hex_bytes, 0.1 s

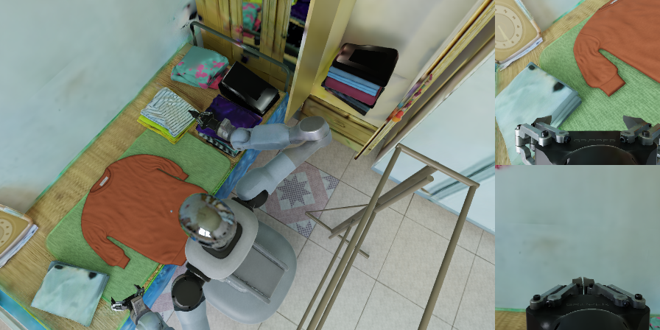R -279 1191 777, -84 5 53, 53 -4 84, 3. L -581 1475 -18, -67 61 42, 73 46 50, 103. Camera 1613, 0 92 39, 100 0 0

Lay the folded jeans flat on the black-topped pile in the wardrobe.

7E87BF81281D7F480AEE47E27EE80C8127F2829000
